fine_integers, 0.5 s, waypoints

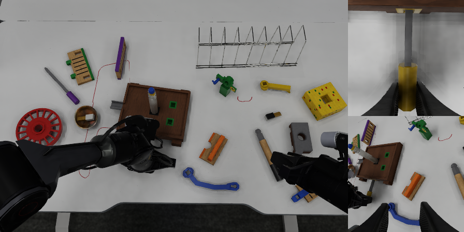R 197 -224 214, 62 48 -62, 10 -83 -55, 32. L 237 76 20, 11 -1 -99, -14 -99 0, 16. Camera -7 -10 853, 42 1 -91, 2 -100 -1
19656,-22365,21417,-24052,1339,-8768,3249,23659,7602,1972,31246,-2123,1792,1634

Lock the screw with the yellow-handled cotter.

19716,-22321,21384,-24065,1286,-8759,3358,25263,7436,1972,31298,-2193,1733,0
